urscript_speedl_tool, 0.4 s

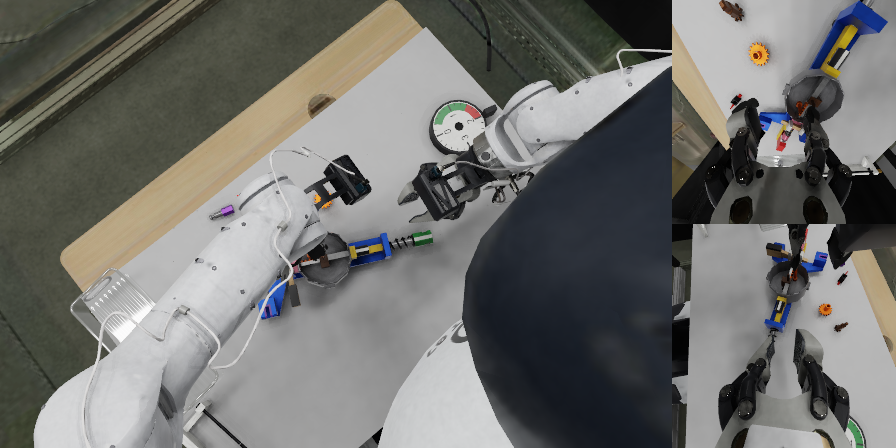R 117 964 201, -71 57 -40, -49 0 87, 27. L -47 985 172, 9 99 12, 58 4 -81, 58. Camera 1082, 0 98 18, 100 0 0

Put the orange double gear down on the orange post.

speedl(in_tool([0.000, 0.000, 0.000, 0.00, 0.00, 0.00]), a=5) # right
rq_move(199) # right
speedl(in_tool([0.062, -0.047, 0.043, 0.03, 0.15, -0.41]), a=5) # left
rq_move(185) # left
